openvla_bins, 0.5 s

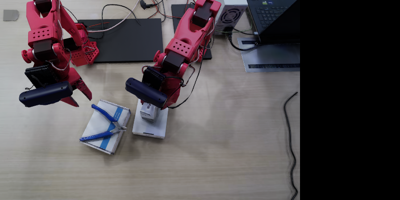R -176 2 431, 6 60 80, -79 52 -33, 30. L 18 14 443, -11 54 84, 96 26 -4, 47. Camera 511, 1 -34 -94

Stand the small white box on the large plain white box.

128 128 128 128 128 128 67 134 107 100 115 121 130 107
